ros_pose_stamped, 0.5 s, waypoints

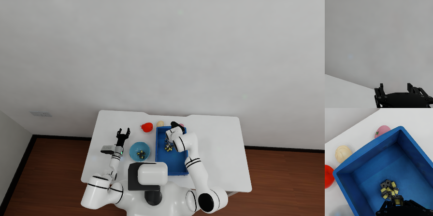R 407 -65 105, 18 1 -98, -46 -88 -10, 14. L 473 277 153, 100 -7 -6, -4 -93 36, 62. Camera -112 -36 1417, 53 4 -84, 8 -100 1
right_pose: {position: {x: 0.4071, y: -0.0649, z: 0.1048}, orientation: {x: -0.966, y: 0.243, z: -0.085, w: 0.029}}
right_gripper: {position: 0.0145}
left_pose: {position: {x: 0.4732, y: 0.2773, z: 0.1533}, orientation: {x: 0.720, y: 0.111, z: 0.669, w: 0.149}}
left_gripper: {position: 0.0620}

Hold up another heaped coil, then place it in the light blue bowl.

right_pose: {position: {x: 0.3957, y: -0.0362, z: 0.2210}, orientation: {x: -0.996, y: 0.060, z: -0.063, w: 0.034}}
right_gripper: {position: 0.0000}
